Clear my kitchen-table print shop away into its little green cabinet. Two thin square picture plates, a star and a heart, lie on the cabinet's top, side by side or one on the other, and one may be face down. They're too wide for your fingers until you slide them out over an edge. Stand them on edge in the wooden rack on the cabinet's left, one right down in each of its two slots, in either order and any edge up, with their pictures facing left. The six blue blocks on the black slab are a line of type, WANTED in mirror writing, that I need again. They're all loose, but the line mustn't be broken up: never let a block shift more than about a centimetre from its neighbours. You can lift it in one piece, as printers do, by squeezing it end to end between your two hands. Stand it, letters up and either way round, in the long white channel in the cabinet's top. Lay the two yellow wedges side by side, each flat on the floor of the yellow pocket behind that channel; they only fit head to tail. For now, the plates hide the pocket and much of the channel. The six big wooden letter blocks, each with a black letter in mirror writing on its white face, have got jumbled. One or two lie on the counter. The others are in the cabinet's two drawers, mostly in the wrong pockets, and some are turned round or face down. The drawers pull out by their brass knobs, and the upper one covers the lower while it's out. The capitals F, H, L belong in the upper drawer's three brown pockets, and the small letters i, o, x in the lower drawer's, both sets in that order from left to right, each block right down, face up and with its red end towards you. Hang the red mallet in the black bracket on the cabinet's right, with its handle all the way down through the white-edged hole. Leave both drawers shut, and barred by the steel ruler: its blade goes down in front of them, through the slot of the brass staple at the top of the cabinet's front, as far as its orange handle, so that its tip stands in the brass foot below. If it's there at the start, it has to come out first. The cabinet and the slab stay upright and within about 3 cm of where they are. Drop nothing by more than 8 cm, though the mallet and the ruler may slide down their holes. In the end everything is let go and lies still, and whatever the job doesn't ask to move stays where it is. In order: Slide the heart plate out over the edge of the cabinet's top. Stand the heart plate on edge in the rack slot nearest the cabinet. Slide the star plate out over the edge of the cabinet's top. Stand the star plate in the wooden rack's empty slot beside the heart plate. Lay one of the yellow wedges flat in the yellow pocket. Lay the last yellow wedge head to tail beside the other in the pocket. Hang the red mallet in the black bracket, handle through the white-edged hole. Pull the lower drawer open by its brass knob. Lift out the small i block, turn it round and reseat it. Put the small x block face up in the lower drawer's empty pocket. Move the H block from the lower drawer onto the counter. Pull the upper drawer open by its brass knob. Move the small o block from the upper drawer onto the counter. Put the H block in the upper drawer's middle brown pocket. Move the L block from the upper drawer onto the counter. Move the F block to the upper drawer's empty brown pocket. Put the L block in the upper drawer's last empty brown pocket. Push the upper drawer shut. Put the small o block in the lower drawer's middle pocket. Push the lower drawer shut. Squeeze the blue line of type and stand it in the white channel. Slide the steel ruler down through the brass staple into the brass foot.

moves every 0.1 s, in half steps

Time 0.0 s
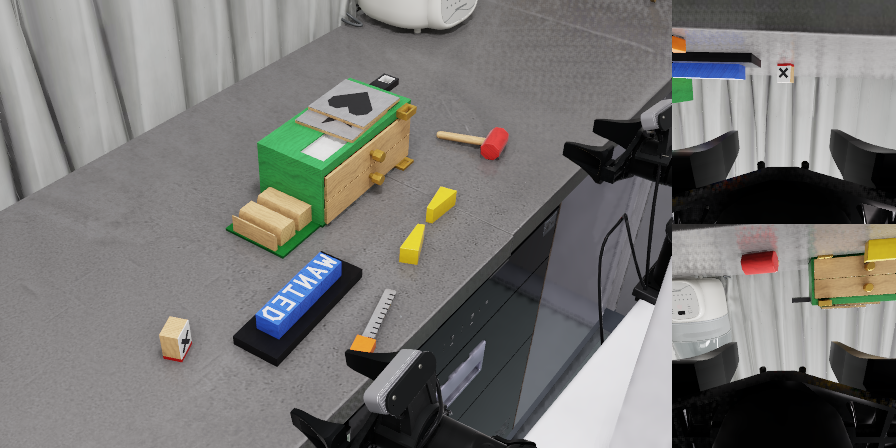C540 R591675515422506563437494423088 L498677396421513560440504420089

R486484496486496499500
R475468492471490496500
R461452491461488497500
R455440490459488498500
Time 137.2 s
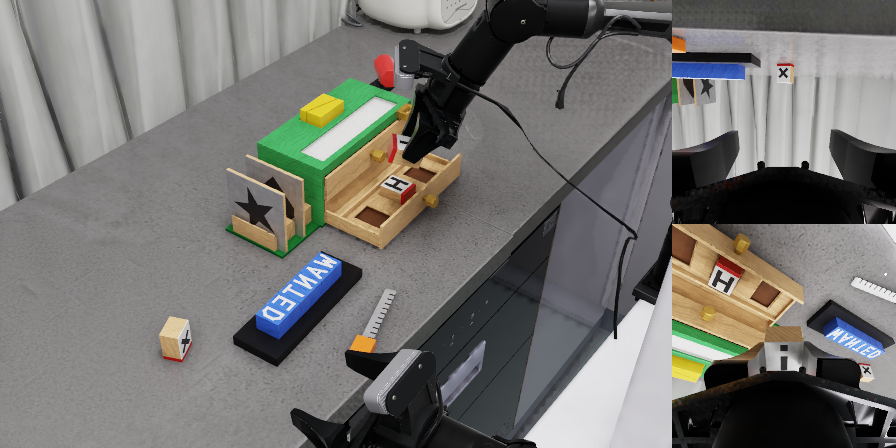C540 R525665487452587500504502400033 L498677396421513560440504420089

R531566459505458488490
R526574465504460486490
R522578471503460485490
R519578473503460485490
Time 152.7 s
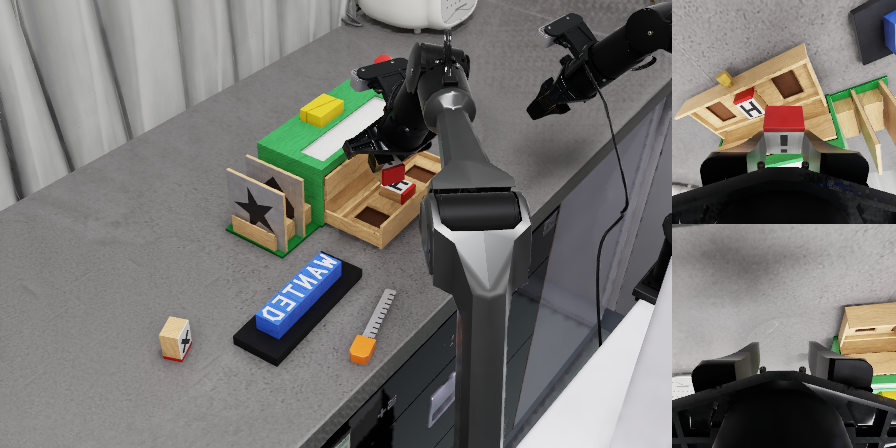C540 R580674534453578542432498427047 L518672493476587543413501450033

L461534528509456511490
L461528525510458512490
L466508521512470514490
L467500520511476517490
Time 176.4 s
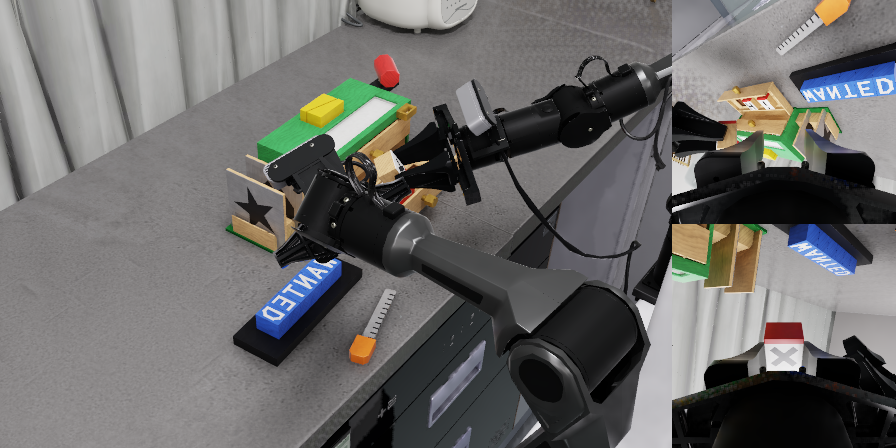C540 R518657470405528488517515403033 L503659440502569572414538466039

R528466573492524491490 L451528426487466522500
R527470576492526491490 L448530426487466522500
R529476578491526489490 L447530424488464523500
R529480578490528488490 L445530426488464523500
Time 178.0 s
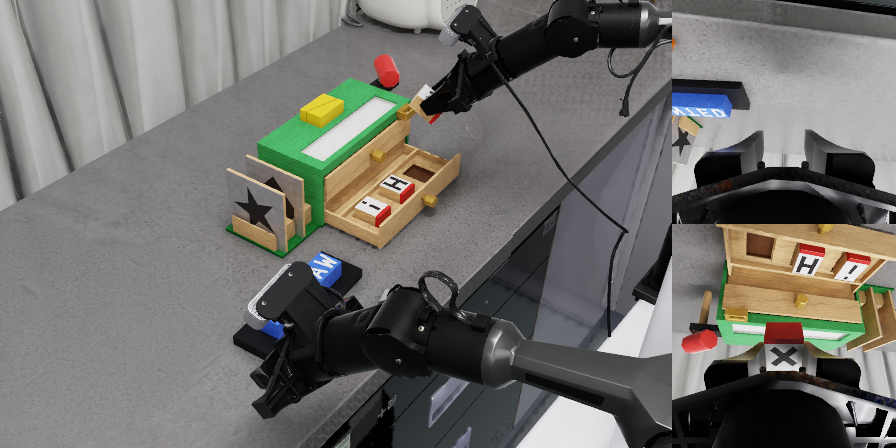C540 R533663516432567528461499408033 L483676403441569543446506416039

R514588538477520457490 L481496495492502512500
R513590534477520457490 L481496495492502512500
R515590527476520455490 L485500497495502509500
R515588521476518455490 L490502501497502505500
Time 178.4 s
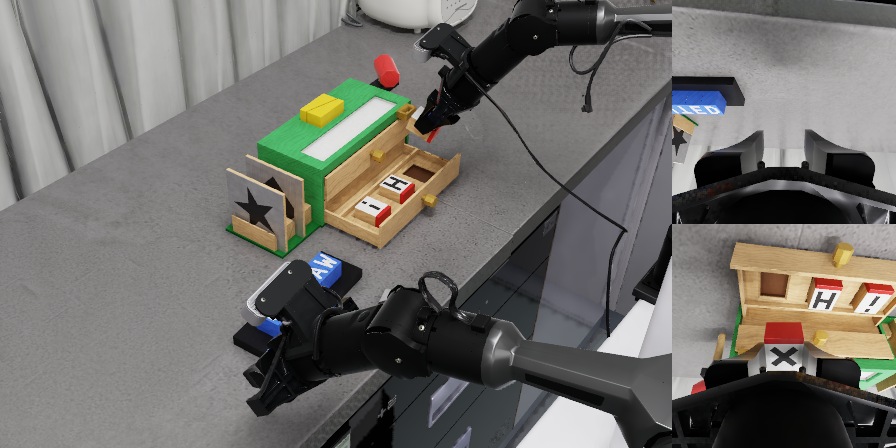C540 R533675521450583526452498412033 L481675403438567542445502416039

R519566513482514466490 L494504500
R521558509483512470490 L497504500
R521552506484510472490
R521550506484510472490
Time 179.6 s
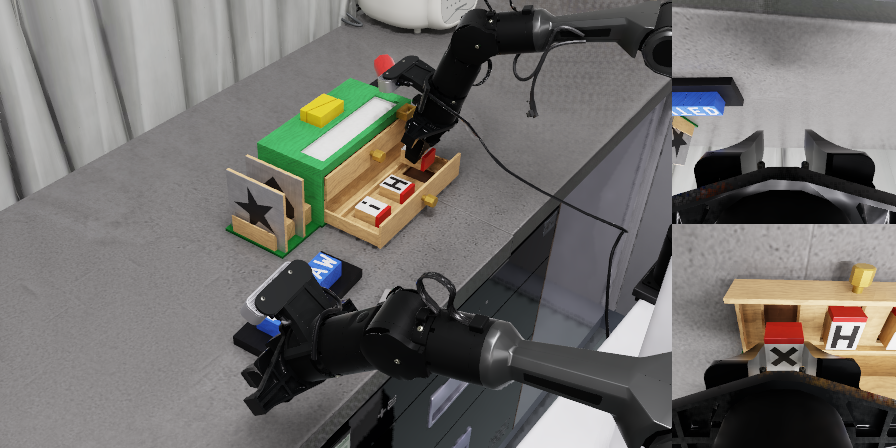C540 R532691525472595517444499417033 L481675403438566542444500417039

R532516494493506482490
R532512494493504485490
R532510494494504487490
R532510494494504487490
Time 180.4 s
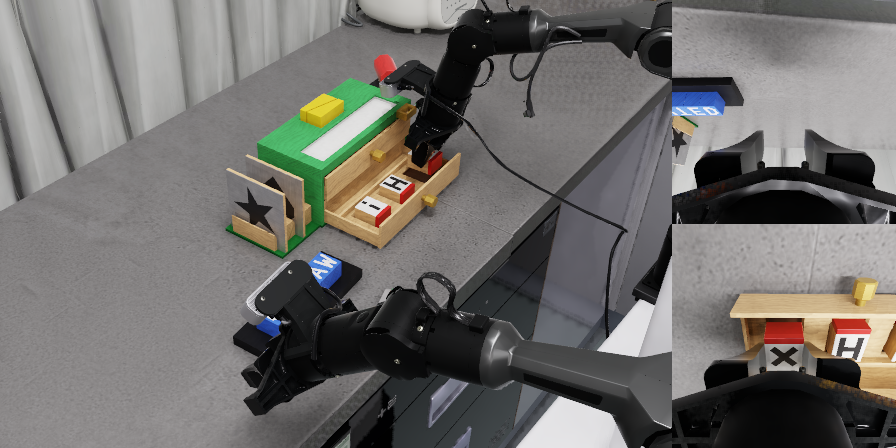C540 R535692524478597515443499418033 L481675403438566542444500417039

R509502498
R507500499
R506500500
hold
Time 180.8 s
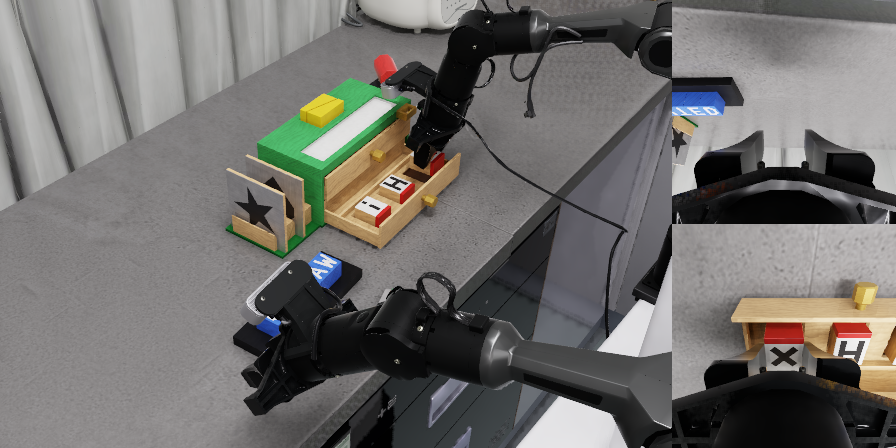C540 R536692524479597514442500418033 L481675403438566542444500417039

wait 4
R494504502
R491510502500500503490
R487512503
R483516504500500506490
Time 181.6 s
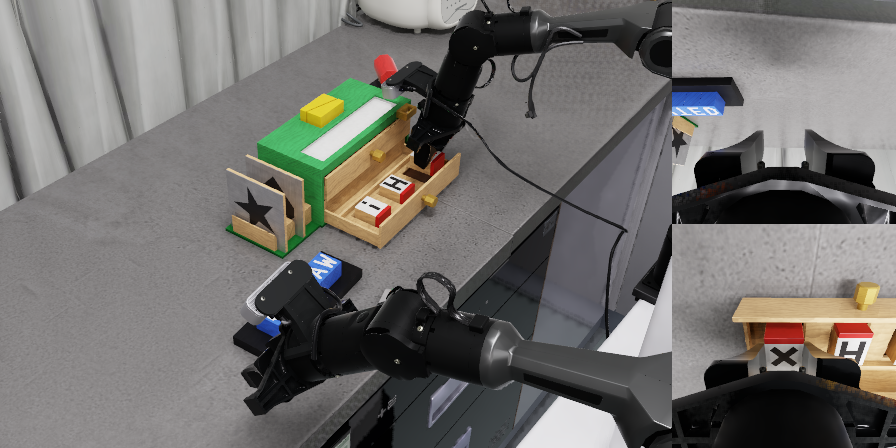C540 R536693524479597515442500418033 L481675403438566542444500417039

R481520505500500506490
R483520504
R487514503
R490510501
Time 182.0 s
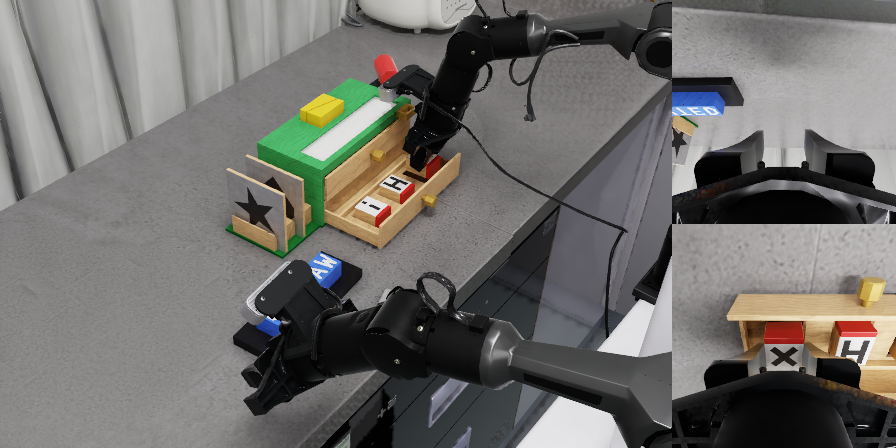C540 R534694525478596515442500418033 L481675403438566542444500417039

R492508499
R492508499
R492508499
R494506500
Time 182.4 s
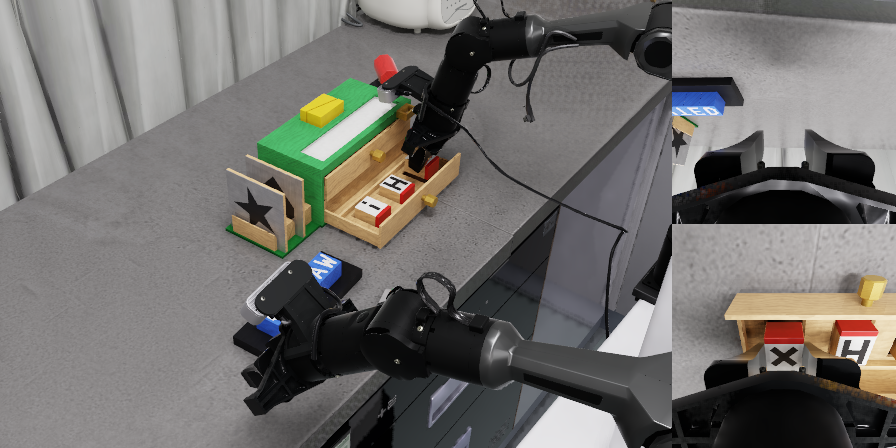C540 R534695525477596515442499418033 L481675403438566542444500417039

R496504498
hold
hold
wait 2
R500506500
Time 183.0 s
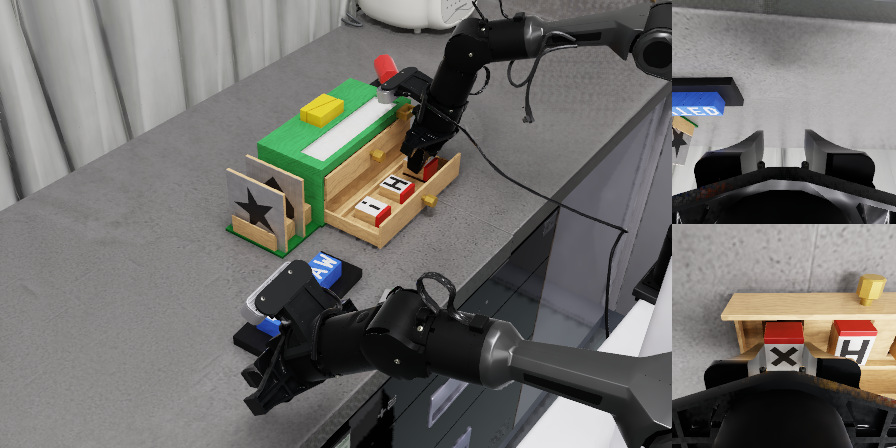C540 R533695525477596515442498418033 L481675403438566542444500417039

R500512500
R500516500
R498518501
R498512501
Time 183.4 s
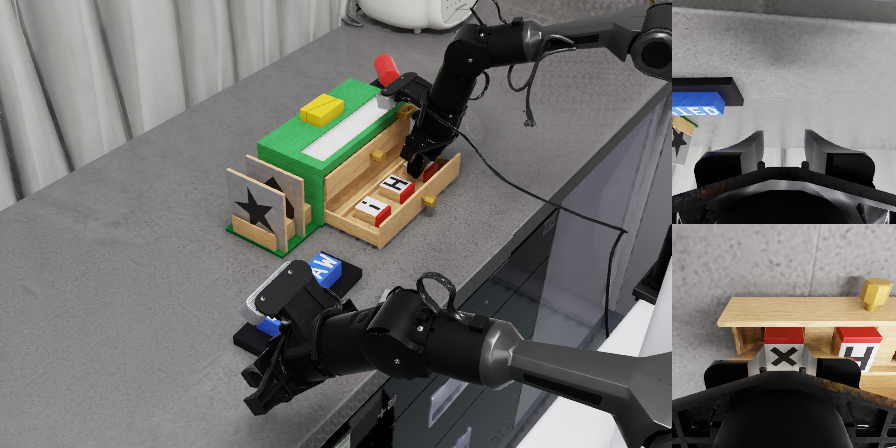C540 R533698525477596515442498418033 L481675403438566542444500417039

R500506500
R500504500501500502515
R502504499500500500515
R502504499500500500512
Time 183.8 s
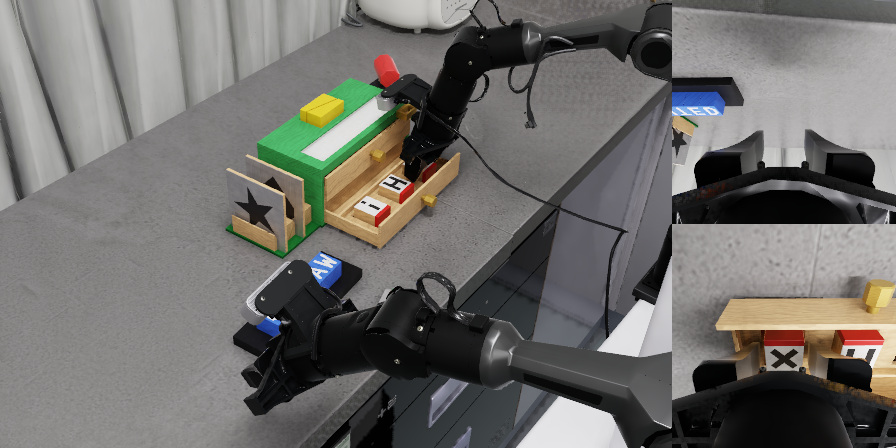C540 R533698525476596515442498418046 L481675403438566542444500417039

hold
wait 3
R503482497
R505466496
R508450494
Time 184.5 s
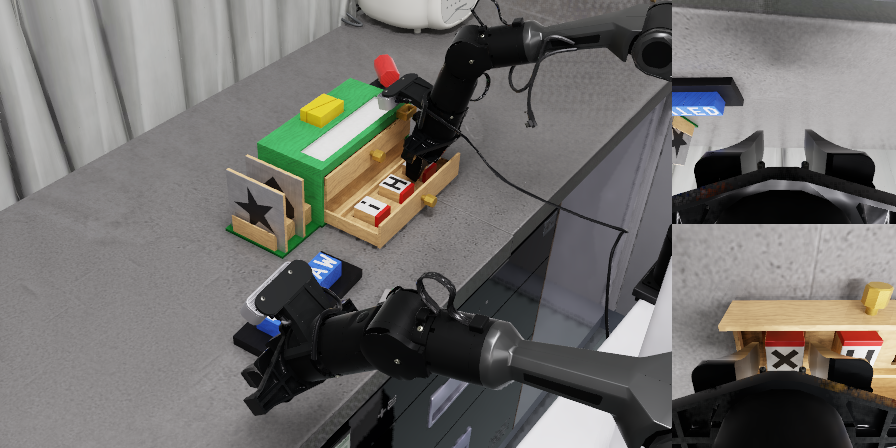C540 R534697524477596515442498418047 L481675403438566542444500417039

R508440494
R492450475
R477466457
R469478448499500498510
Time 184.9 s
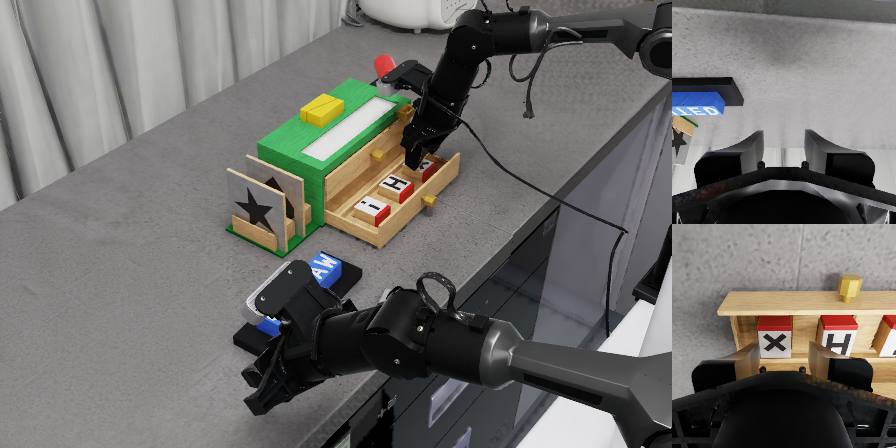C540 R532690521476596514443498418049 L481675403438566542444500417039

R470486452499500498510
R476492462500500497505
R488496479
R490494482
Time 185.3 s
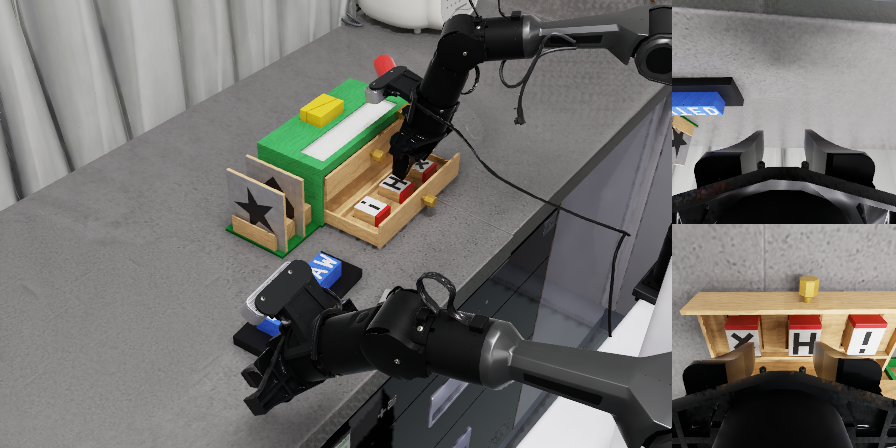C540 R528690514476596514443497418056 L481675403438566542444500417039

R489494483
R489494483
R490494485
R491494486
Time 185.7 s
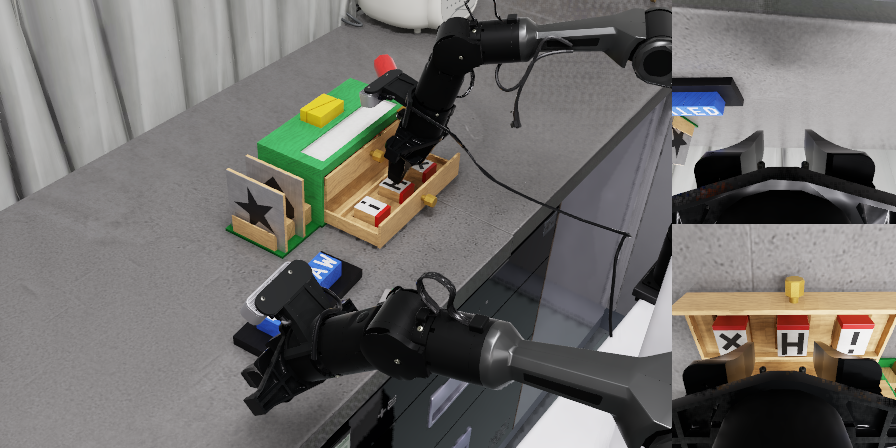C540 R526689512476596514443497418056 L481675403438566542444500417039

R491494486
R490494485
R494494490
R499494496
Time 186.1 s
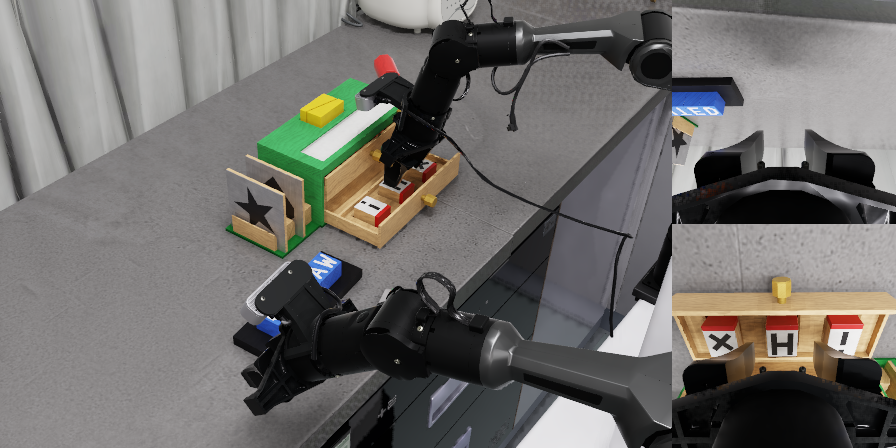C540 R525689509476596514442497418056 L481675403438566542444500417039

R500494500
R501494502
R501494502
R501494502
R500494500
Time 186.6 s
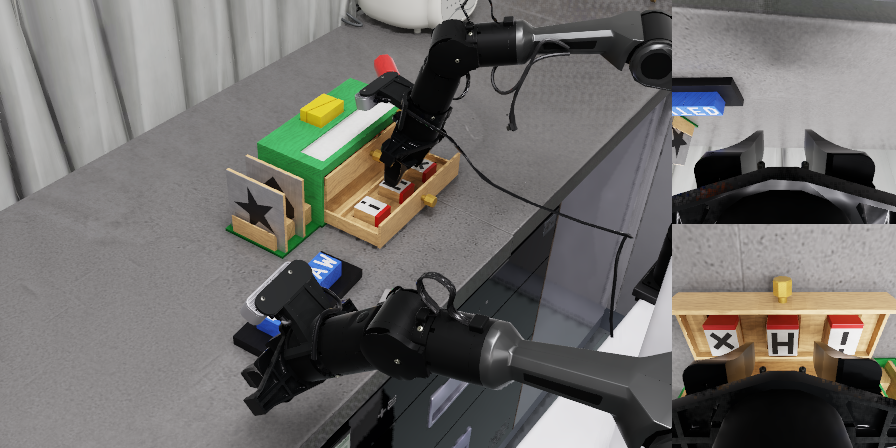C540 R525689509477596514443498418056 L481675403438566542444500417039

hold
hold
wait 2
R497514503
R495526504
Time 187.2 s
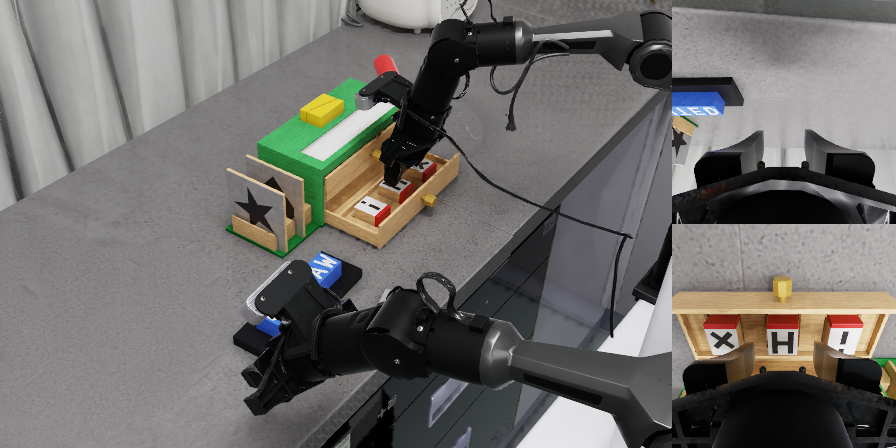C540 R525689509477596515443499418056 L481675403438566542444500417039

R494534505
R495530504
R495526504
R497522505
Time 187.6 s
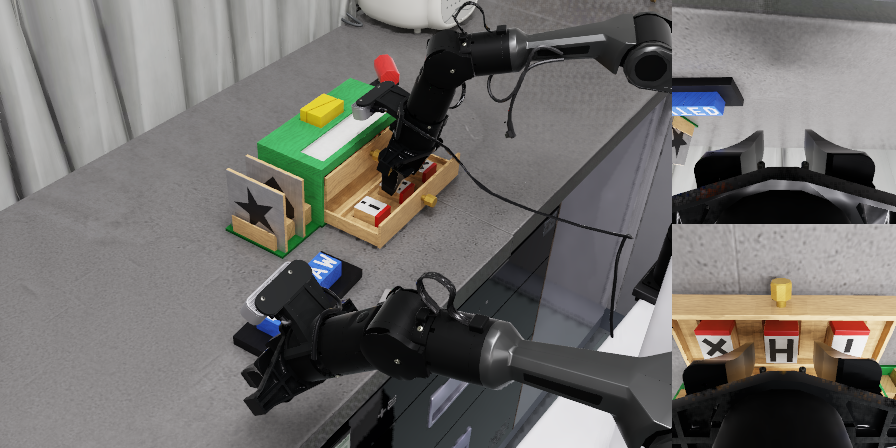C540 R524693510477596515443499418056 L481675403438566542444500417039

R497522505
R498522504
R498522504
R500522506
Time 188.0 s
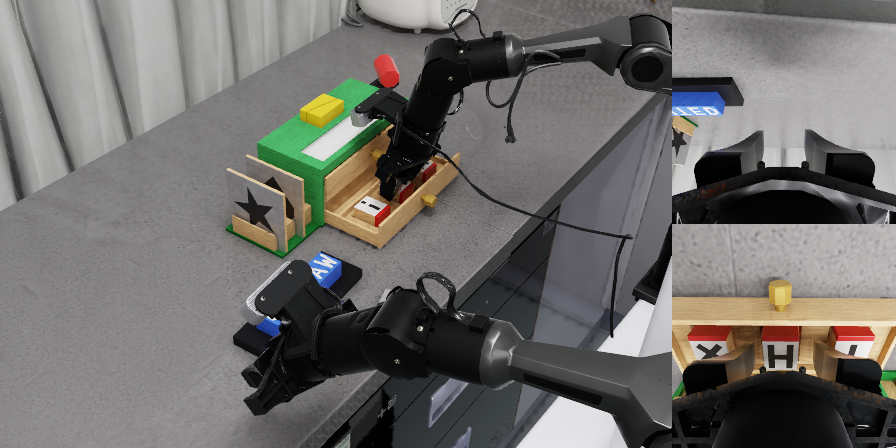C540 R524696510477596515443499418056 L481675403438566542444500417039

R500516506
R500510506
R501506504
R501504504
R501504504
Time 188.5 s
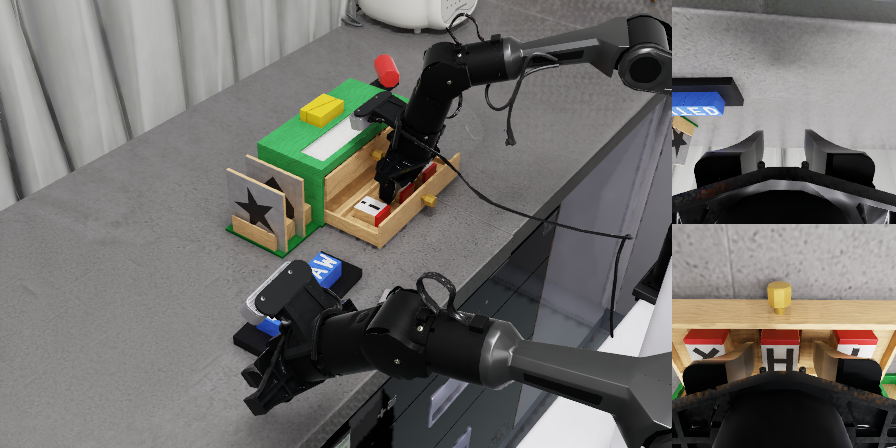C540 R523697510477596515443499418056 L481675403438566542444500417039

R501504504
R501504504
R501502504
hold
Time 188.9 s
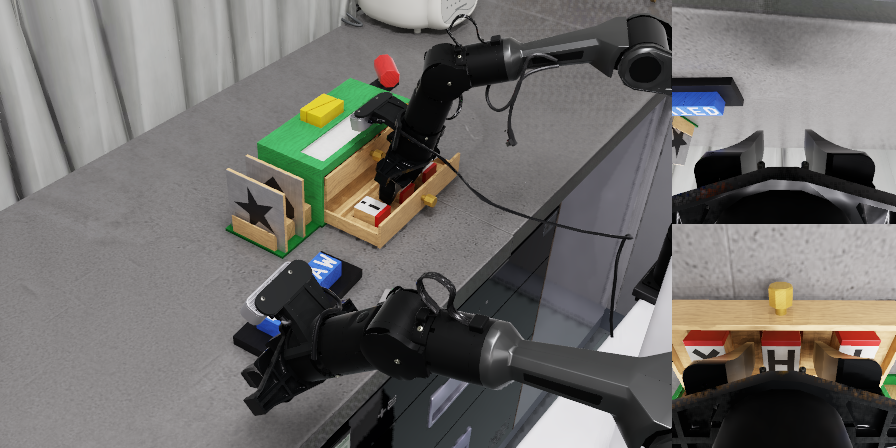C540 R523698510477596515443499418056 L481675403438566542444500417039

hold
hold
hold
R500500500498500501460
R500498500498500501460
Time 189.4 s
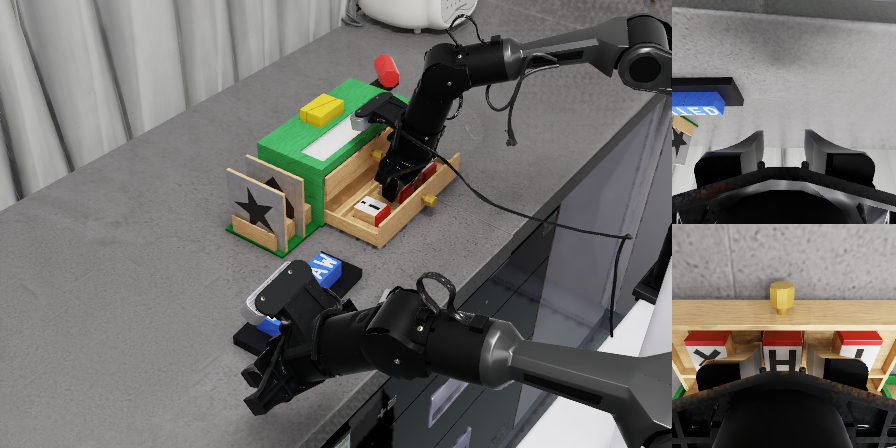C540 R524698511477596515442499418038 L481675403438566542444500417039

R500498500498500501460
R500498497498500501468
R499498496498500501468
R500498497498500501468
R500474497
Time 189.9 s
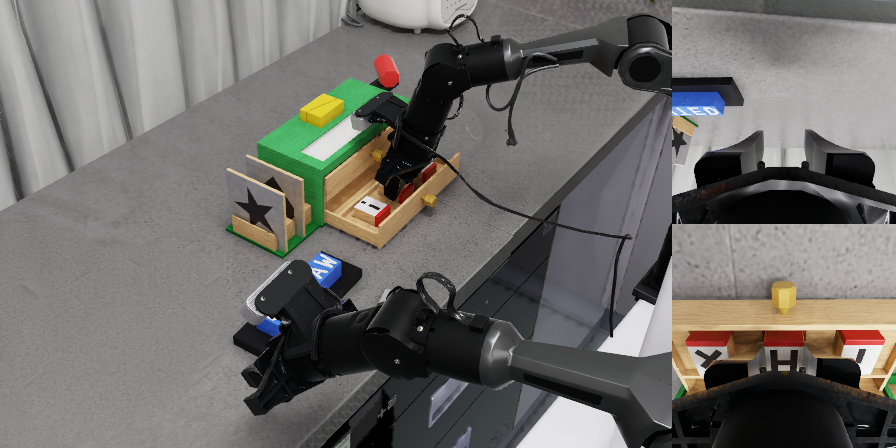C540 R524698511477596514442498418033 L481675403438566542444500417039

R500450497
R507438489501494504490
R511434483502488509490
R516440476503482510490
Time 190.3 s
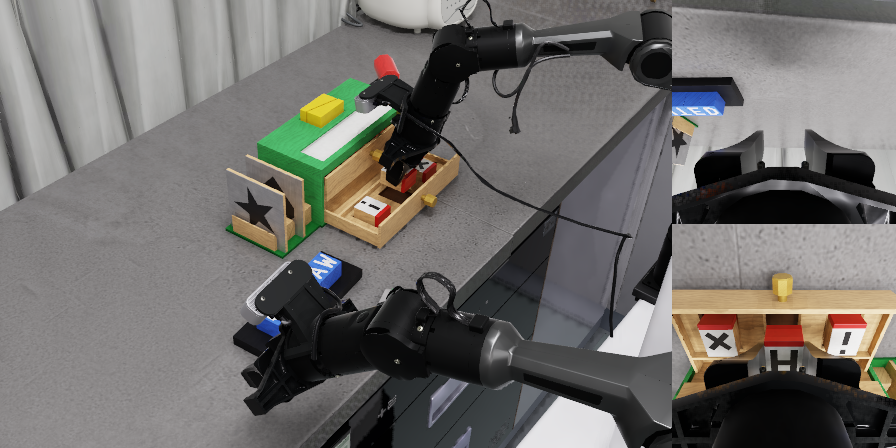C540 R524689510473595514444496417033 L481675403438566542444500417039

R518448469503478510490
R520450462505476512490
R519448458506474513490
R520448452506470516490
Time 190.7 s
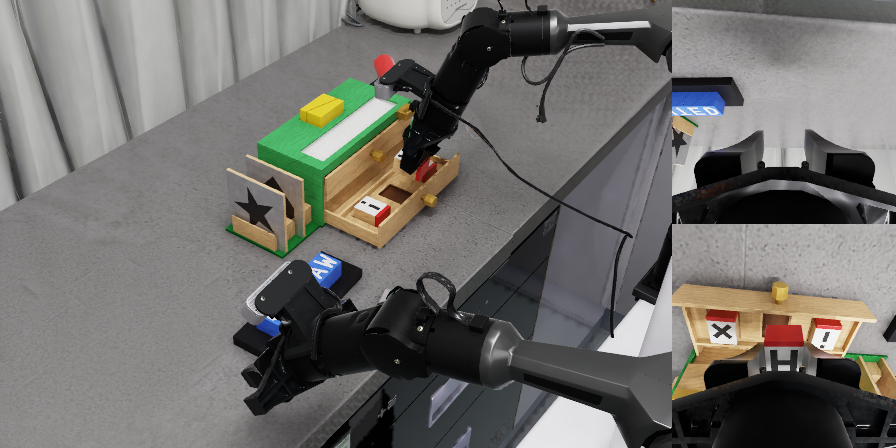C540 R528681505466593512455495411033 L481675403438566542444500417039

R522450445507466518490
R523468437506464513490
R522486430505462509490
R517518431503462500490
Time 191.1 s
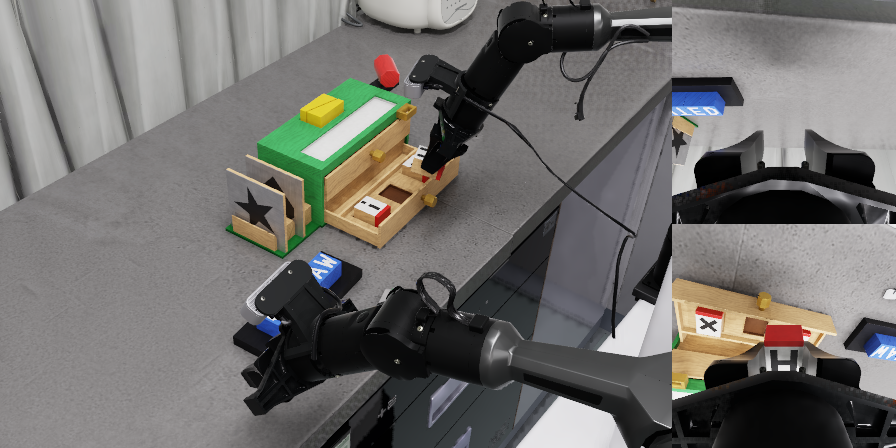C540 R534675495458591507473495404033 L481675403438566542444500417039

R513542434502462493490
R506560442503464487490
R502566449501466486490
R494548465502478490490
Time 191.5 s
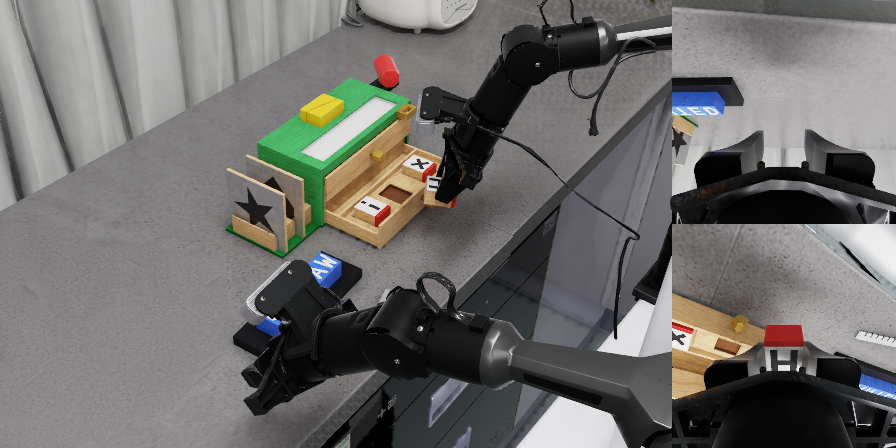C540 R537682487463593501491498400033 L481675403438566542444500417039

R493550470502480490490
R491552471499482490490
R494554471501480489490
R494544477499486490490
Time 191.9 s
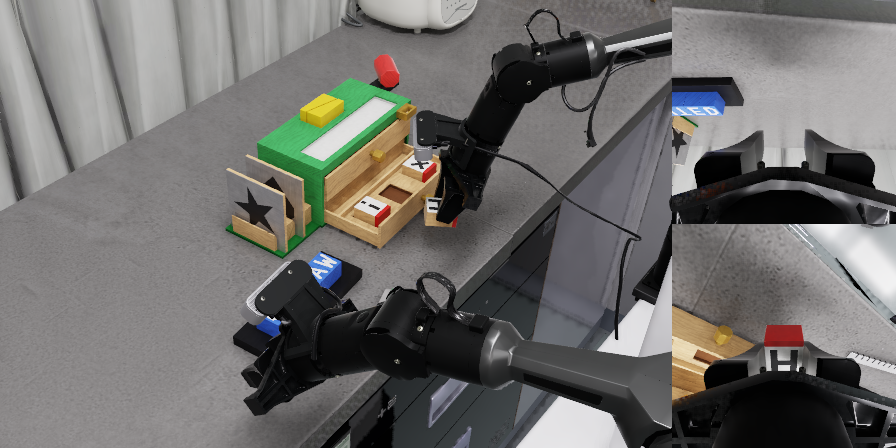C540 R537689484467594499501499400033 L481675403438566542444500417039

R494538477499488493490
R493534480499488493490
R495532478499488493490
R496532480499490493490
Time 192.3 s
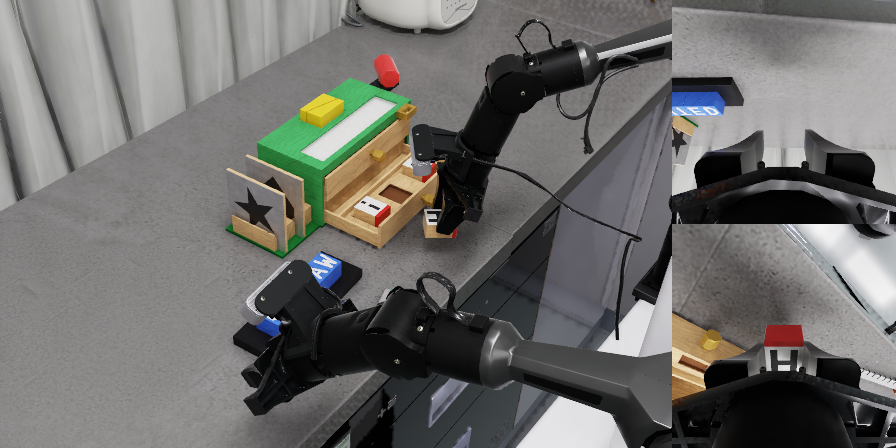C540 R537692482469595498506500400033 L481675403438566542444500417039

R496532480499490493490
R496532483498490494490
R497530481498490494490
R497526484498494494490
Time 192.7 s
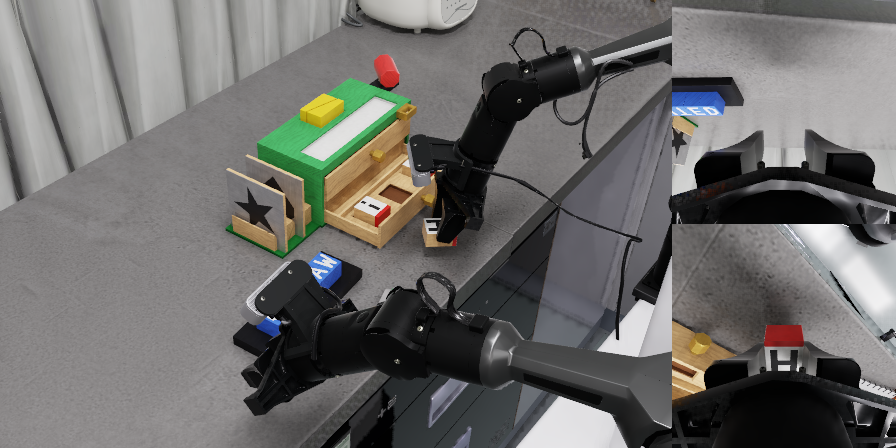C540 R537694481471596497510500400033 L481675403438566542444500417039

R497520487498496494490
R498518488
R497514490
R497514490
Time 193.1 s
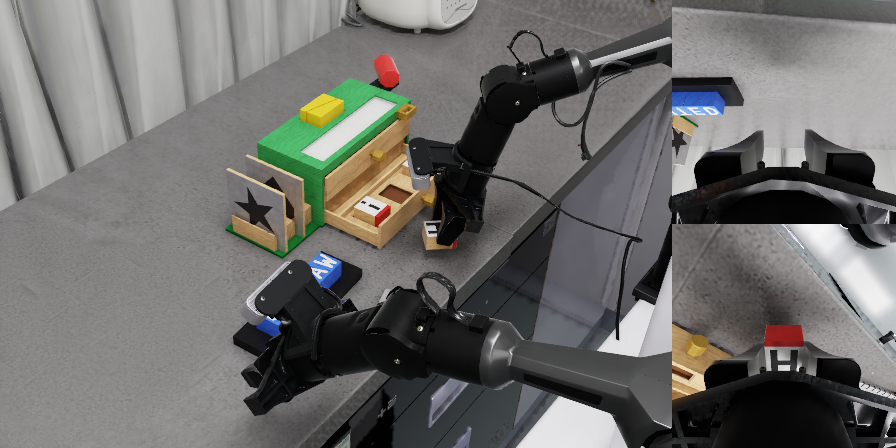C540 R537695480472596497511500401033 L481675403438566542444500417039

R497514490
R498510491
R498504494
R497498497
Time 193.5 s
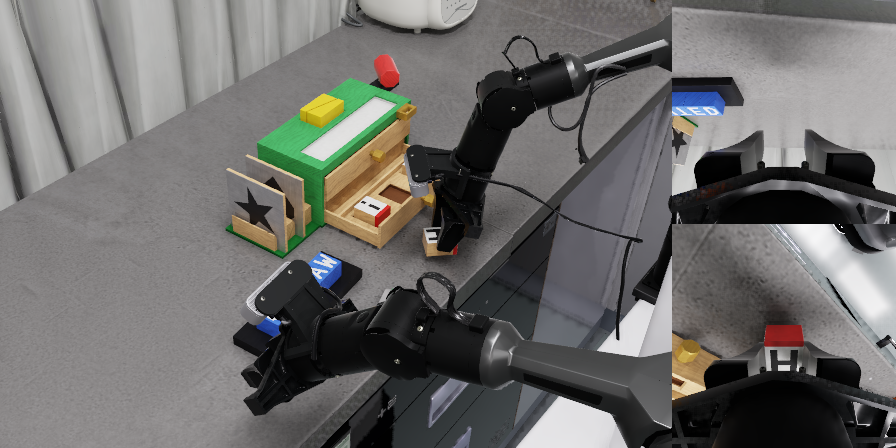C540 R537697479474596496511499401033 L481675403438566542444500417039

R496498498
hold
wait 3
R500508500
R500516500
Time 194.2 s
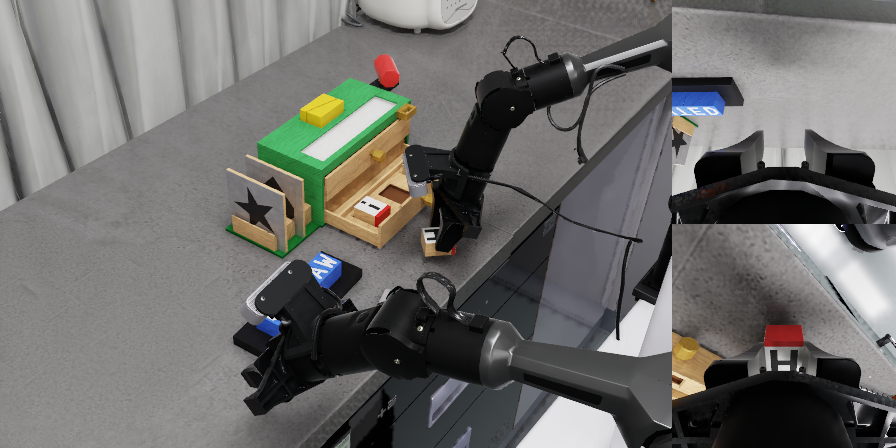C540 R536697479473596496511499401033 L481675403438566542444500417039

R501524502
R504532502501500502490
R506526500
R506516500
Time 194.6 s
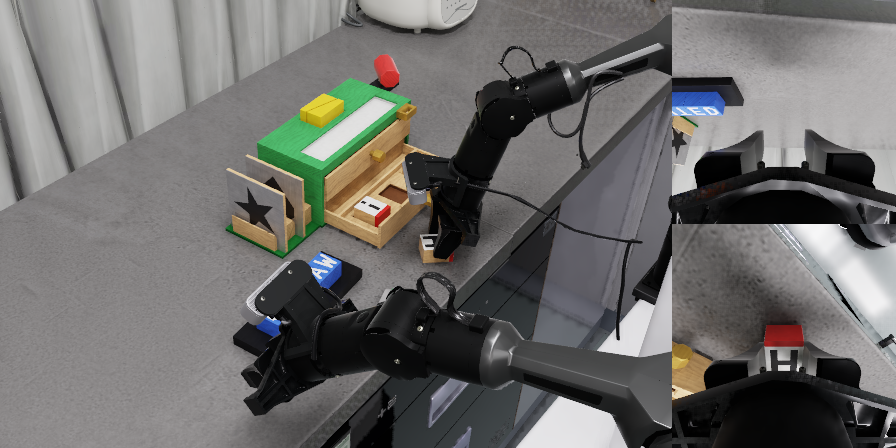C540 R536700479472596496511499401033 L481675403438566542444500417039

R506508500502500499515
R507506502500500497515
R507506502500500497512
R507506502
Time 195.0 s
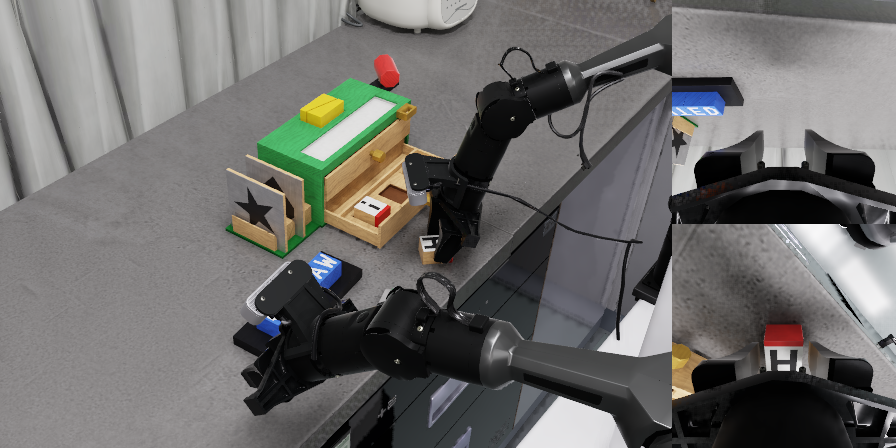C540 R536700479471596496512499401047 L481675403438566542444500417039

R505506503
R505506503
R504504502
R505486503
